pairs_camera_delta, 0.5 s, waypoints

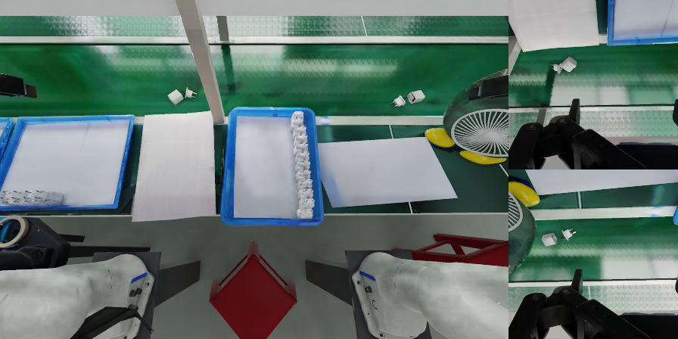R 444 -137 401, -1 -15 99, -100 -2 -1, 87. L -441 -139 390, -1 -16 99, -100 -2 -1, 88. Camera 725, 0 -34 -94

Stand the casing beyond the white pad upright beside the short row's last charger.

L: position x=+10 y=-14 z=+46 rotation rx=-2.8 ry=+3.2 rz=+4.4 grip=-5
